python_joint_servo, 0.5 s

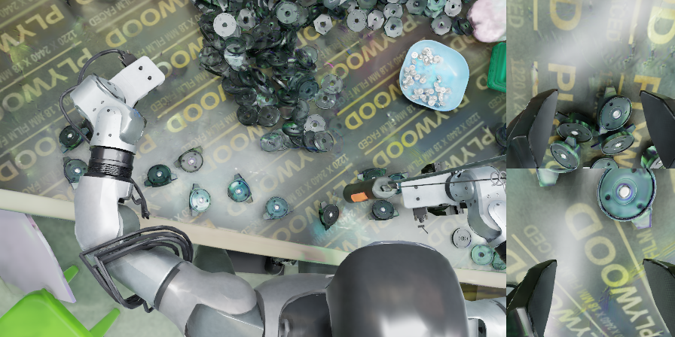R joints -29 -79 36 -18 -14 19 71, 205 -266 58, 0 -6 -100, 98 20 -1, 63. L joints -49 66 -29 23 0 50 -72, 288 312 62, 13 -14 -98, -67 -74 1, 64. Camera 130 207 874, 10 -15 -98, 9 -98 16
right.servo_j([-0.502, -1.375, 0.631, -0.316, -0.246, 0.325, 1.244])
right.gripper.move(0.063)
left.servo_j([-0.858, 1.155, -0.511, 0.398, -0.007, 0.869, -1.257])
left.gripper.move(0.064)

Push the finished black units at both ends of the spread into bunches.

right.servo_j([-0.511, -1.269, 0.720, -0.231, -0.321, 0.326, 1.183])
left.servo_j([-0.814, 1.078, -0.506, 0.516, 0.005, 0.777, -1.172])
left.gripper.move(0.063)
